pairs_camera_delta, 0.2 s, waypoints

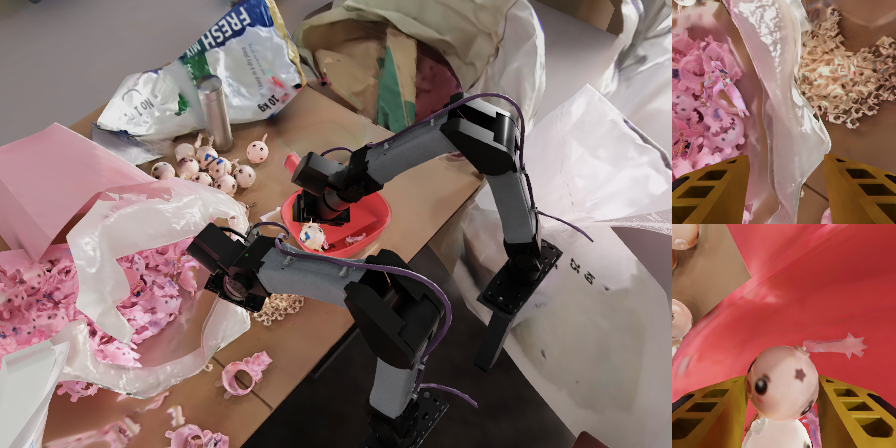R -53 -15 1387, -40 27 87, 92 10 39, 45. L -183 116 1179, -23 18 96, 89 43 14, 48. Camera 1137, 0 -60 -80

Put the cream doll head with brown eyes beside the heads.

R: position x=+6 y=-19 z=-20 rotation rx=-0.3 ry=+0.8 rz=+0.0 grip=-45 | L: position x=+12 y=-6 z=-35 rotation rx=+1.1 ry=-10.0 rz=-31.9 grip=+1
